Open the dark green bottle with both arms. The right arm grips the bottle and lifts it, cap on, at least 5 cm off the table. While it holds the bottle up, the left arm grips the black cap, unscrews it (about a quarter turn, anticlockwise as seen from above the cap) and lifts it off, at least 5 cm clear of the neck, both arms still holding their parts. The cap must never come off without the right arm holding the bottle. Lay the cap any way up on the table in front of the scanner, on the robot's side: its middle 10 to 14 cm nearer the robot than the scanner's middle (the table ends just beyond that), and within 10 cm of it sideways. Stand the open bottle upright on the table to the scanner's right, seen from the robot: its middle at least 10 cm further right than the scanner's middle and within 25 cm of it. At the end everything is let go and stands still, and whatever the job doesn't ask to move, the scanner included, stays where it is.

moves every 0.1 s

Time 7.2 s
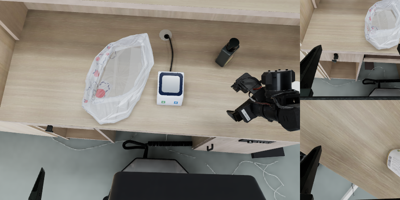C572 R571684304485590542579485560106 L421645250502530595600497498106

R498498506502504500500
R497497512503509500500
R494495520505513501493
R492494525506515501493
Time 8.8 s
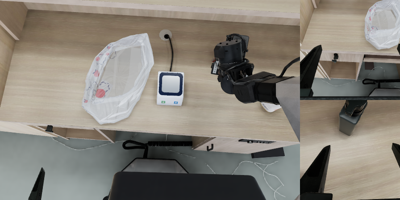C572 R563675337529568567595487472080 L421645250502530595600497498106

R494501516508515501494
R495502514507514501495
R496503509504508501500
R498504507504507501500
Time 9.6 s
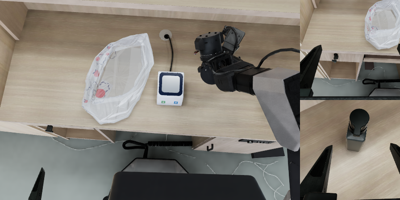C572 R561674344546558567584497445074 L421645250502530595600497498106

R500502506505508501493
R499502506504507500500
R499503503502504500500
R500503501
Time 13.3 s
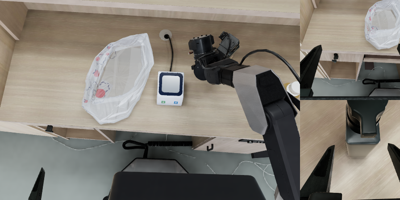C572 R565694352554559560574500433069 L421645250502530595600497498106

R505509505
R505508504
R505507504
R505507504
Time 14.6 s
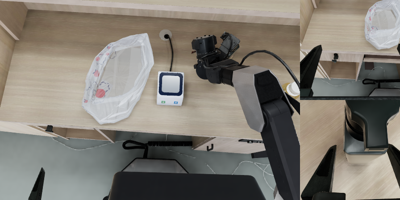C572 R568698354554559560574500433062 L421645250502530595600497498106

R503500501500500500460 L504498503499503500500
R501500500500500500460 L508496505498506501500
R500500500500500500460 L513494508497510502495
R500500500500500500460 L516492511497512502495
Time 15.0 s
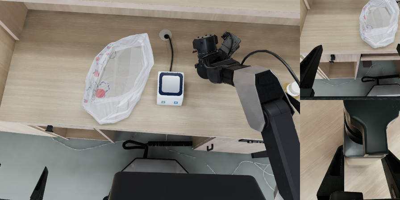C572 R569698354554559560574500433044 L424644252511532594599499489103

R500500499500500500460 L517492512496512502494
R500500499500500500460 L517494513496512502500
R493489493499498500490 L515494513497511502500
R486478486499496500490 L516495513496512502500
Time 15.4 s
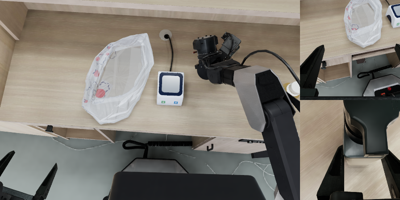C572 R568698352554560560575498434044 L432641257527537589596500471099

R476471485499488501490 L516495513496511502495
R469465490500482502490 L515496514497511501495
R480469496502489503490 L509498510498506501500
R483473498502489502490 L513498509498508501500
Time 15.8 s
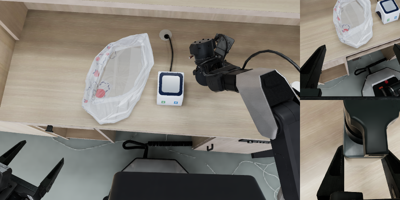C572 R558691348540563566587497450044 L436640261536541583591501460094

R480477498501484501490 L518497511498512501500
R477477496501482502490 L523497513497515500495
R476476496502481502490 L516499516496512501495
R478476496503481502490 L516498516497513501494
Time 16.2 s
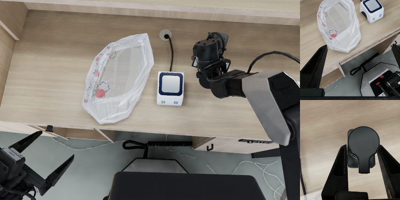C572 R550685347522563574597498474036 L445639265552544573582500442089

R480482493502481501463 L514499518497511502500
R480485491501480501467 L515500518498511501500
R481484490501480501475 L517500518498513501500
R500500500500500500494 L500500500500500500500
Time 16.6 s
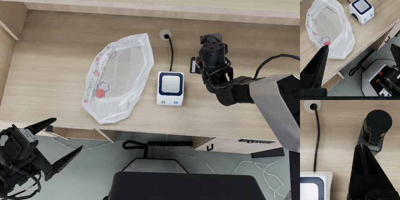C572 R544681345503563578600498498000 L450639271560547564573500432086

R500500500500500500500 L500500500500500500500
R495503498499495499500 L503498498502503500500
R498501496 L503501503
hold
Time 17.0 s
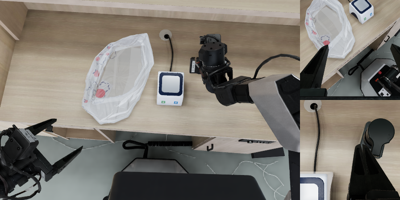C572 R543682345501563577600498500000 L450640270561547564573500431086

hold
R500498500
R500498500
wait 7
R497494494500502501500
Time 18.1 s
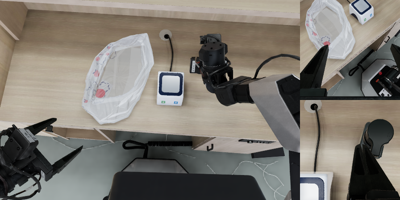C572 R543681344502563577600498499000 L450639271561546564572500431086

R494488489501504503500
R493486485501507502514
R495487483500510501508
R499495484500512500539
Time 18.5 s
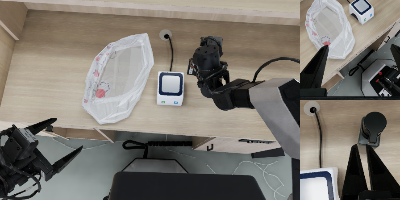C572 R542677340509563577599500489009 L450639271561546564572500431086

R503501486500513500533
R507513491499511500540
R508521497499509500530
R508530504498506499519
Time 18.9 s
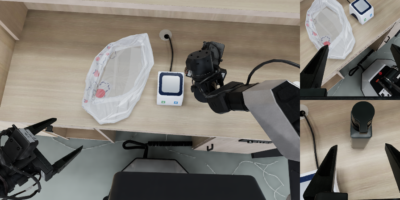C572 R544680337521562575596501472064 L450639271561546564572500431086

R508535510498504499506
R506525508
R505522508
R503520511
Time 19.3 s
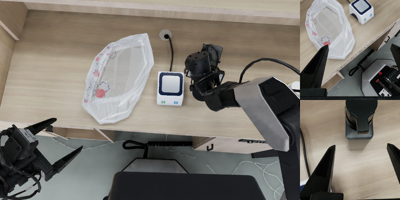C572 R546688340523563574595500470067 L450639271561546564572500431086

R504520513
R504519508
R503515507
R502512507
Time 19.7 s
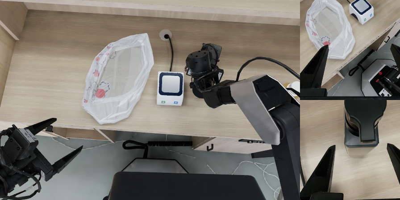C572 R547693343524563574595500469067 L450639271561546564572500431086

R502510507
R502510505
R502509505
R502509506
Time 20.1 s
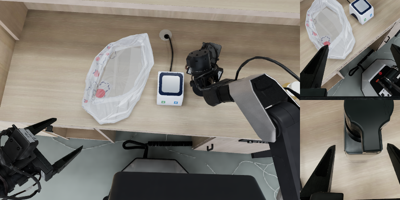C572 R548696346524563574595500469067 L450639271561546564572500431086

R502509506
R502507503
R501505501
R501504500
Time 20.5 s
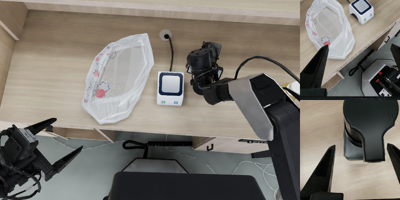C572 R549697347524563574595501469067 L450639271561546564572500431086

R500503500
R500504500
R501504500
R500503500
R501503499
R500503500
R500503500
R500503500
R501503500
R501503500
R501502499
R500502499
hold
hold
hold
R500502499
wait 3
R500501500500500500460
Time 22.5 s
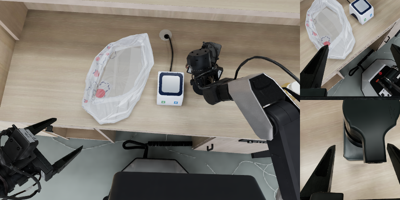C572 R549698347524563574595500469061 L450639271561546564572500431086

R500501500500500500460
R500500500500500500460
R500500500500500500460
R500500500500500500460
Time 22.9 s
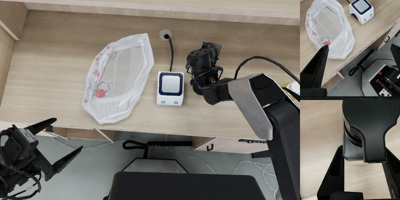C572 R549698347524563574595500469043 L450639271561546564572500431086

R500500500500500500460
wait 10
R498486499500499500490 L500500500499500500495
R497472497 L500500500500500500495
R494459495500494501490 L500501500500500500495
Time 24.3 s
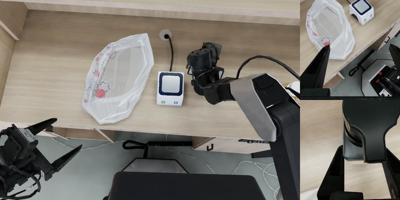C572 R549696345523566572596498472043 L450639271561546564572500431081

R490450496502489502490
R491450496503490502490
R491457494502487502490
R487464491501482502490
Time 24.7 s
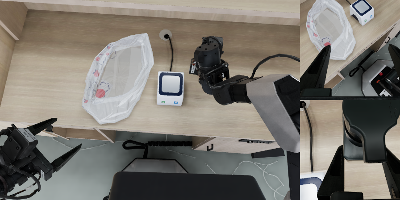C572 R544683341508567574600499491043 L450638271561546565572501431080

R487470490502481502490 L504502503499503501500
R488473492502482502490 L508502507498506501500
R488477492502482502490 L515502513497510500494
R489479492503482502490 L518503517498513500494
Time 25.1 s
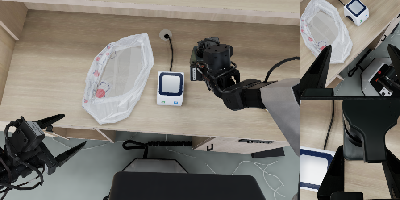C572 R538678336486568571598500520043 L454639274567547557564500424076

R489482491503482502490 L520505518498514501495
R488483491503482502490 L520506518497513500500
R487483491503481502490 L521507518497514500500
R487484491503481502490 L520509518498514500500
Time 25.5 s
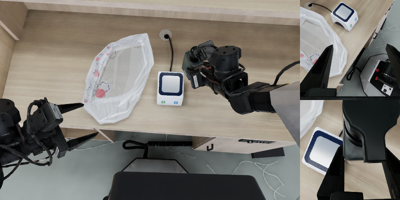C572 R532675331465568565589501547043 L462641280577548542548499412073

R488485490503482502490 L521509519498513500500
R489487488502482501490 L521509519498513500500
R489488486502481501490 L522509519498514499494
R488488486503481502490 L522510520498513499494
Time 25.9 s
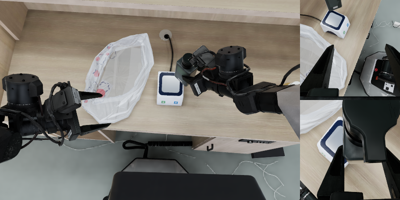C572 R527673324448567552572502569043 L471644287584548525530498405069

R489488485503482502490 L523512520499513500495
R489489483502482502490 L524512520500514499500
R490490482502481502490 L525512519499514499500
R490491481502481502490 L525514519499513499500
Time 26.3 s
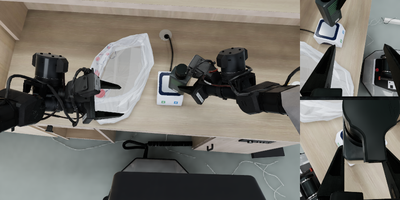C572 R522673316435567536550502587043 L480649294588547509511498401065

R490491482502481502490 L526514518500513498500
R490492481502481502490 L527516516500513498500
R491494482502482502490 L529518513500512498494
R491498482501482502490 L532519511500512497494
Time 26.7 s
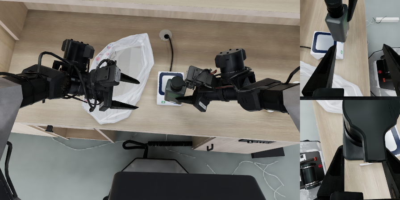C572 R519673307426565517524502597043 L491655300590544494493499400062

R494498490501488502490 L521513507500508498500
R494502491501489502490 L522514503499505499500
R493504487502485502490 L527514501500506499500
R495503490500488501490 L524510501501505498500
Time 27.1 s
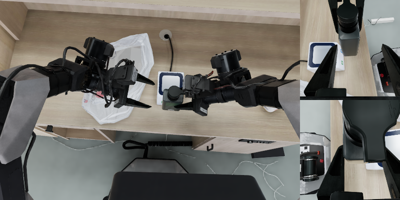C572 R517675301424565503506502600043 L500660300590542486484500401060

R495504492500491501490 L522513499
R494504494502491502490 L521511498500501500500
R495505493501491502490 L521509496
R495503495500493502490 L516508497
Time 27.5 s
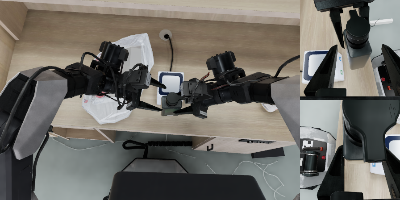C572 R516678298423564494494501600043 L508664299590541484482500402060

R496499499500497501490 L512507498
R497496501 L511505499
R497495501 L510504498
R498495501 L508504498
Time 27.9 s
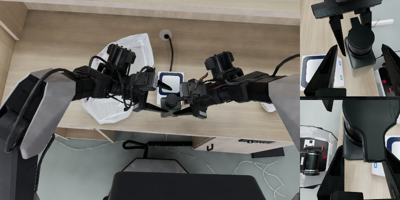C572 R516678298423564493492502600043 L512665299590541484482500402060

R498495502 L507504499
R498495502 L507504499
R498495502 L508504499
R498496501 L506503499
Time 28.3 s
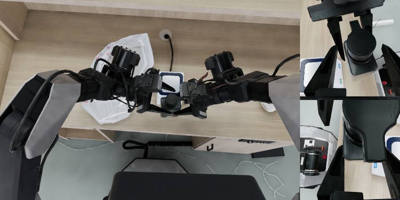C572 R516678298423564493492502600043 L514666298590541484482500402060

R498496501 L503502499
R498496501
R498496501
R498496501
R498496501
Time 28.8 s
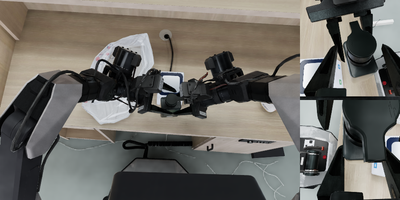C572 R515678298423564493492502600043 L515667298590541484482500402060

R498496501
R499496502
R499497502
R500498501
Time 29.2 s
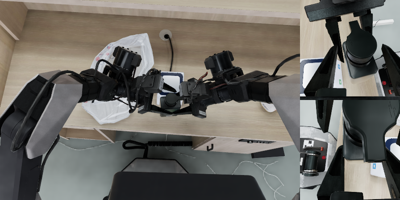C572 R515678298423564493492501600043 L515667298590541484482500402060

hold
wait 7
L500500500500501499460
L500500500500501499460
L500501501500500500460
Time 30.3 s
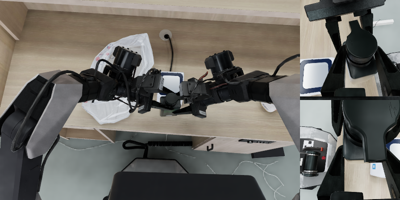C572 R515677298423563493492501600043 L515667298590541484482500402035

L500501501500500500465
L500501500500500500465
L500501500500500500465
L500500500500495499490
L501499500499490499490
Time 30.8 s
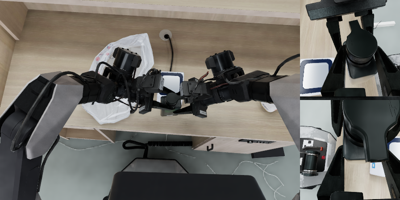C572 R516678299423564494492501600043 L516667298590540486485500401035

R498499499 L500501500499484500490
R497498499 L499500501500481500490
R497498499 L498500500501480500490
R497499499 L498500500501480500490
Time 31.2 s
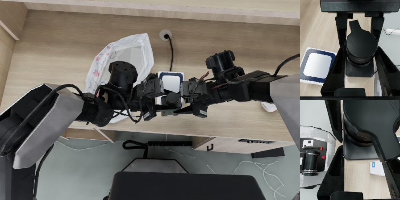C572 R516678299423564494493501600043 L516667299591540512514499401035

R497498498 L499500499501481501490
R497499498 L499500499500481501490
R497499498 L499500499500481500490
R498499498 L499501498500481500490
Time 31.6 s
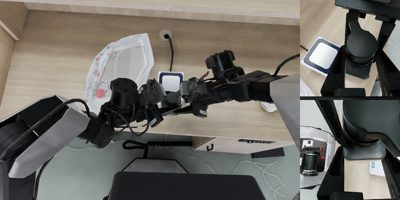C572 R516678299423564494493501600043 L516667300584541534538499408035

R498499498 L499501498500481500490
R498499498 L500501498500481500490
L500500499501481500490
L501500499501481500490
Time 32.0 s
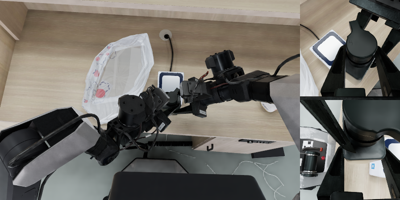C572 R515677299423563494492500600043 L515666301569541560566500425035

L501500499500481500490
L501501499500482500490
L501501499500482500490
L502501499500481500490
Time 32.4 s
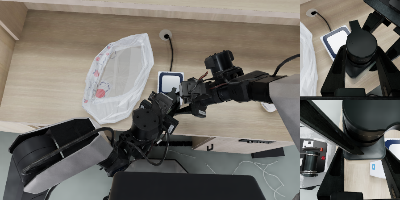C572 R515677298423563493492501600043 L514666301549541577585500447035

L502500499500481500490
L502498499500481500490
L502498500500484501490
L502499500500487501490
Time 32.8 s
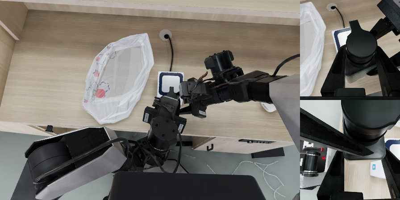C572 R515677298423563493492501600043 L513665301526541587596500471035

L502492500500493500490
L502485500
L502481500
L502477500
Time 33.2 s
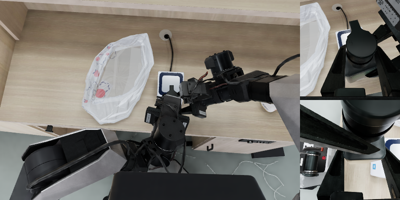C572 R515677298423563493492501600043 L513662301522541588597501475035

R502501501 L501484500
R504501501 L501490500
R514501501 L501493500
R523502502 L500491500
